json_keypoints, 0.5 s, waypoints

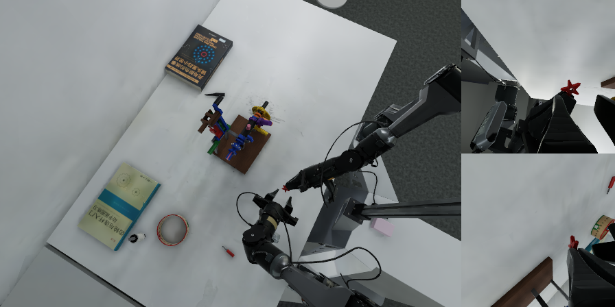R 198 55 91, 45 53 -72, 15 75 65, 4. L 205 104 104, -13 -75 -65, 99 -5 -14, 39. Camera 321 237 876, 13 -22 -97, -87 -49 0
{"right": {"points": [143.3, -8.4, 177.2, 195.8, 46.1, 83.3, 199.3, 63.8, 98.5]}, "left": {"points": [220.8, 194.1, 181.2, 234.7, 102.3, 99.5, 175.9, 105.2, 107.9]}}

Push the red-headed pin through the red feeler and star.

{"right": {"points": [143.3, -8.4, 177.3, 196.0, 47.4, 84.5, 199.1, 62.4, 97.4]}, "left": {"points": [224.8, 220.7, 194.4, 244.1, 133.1, 109.4, 185.5, 131.9, 117.9]}}
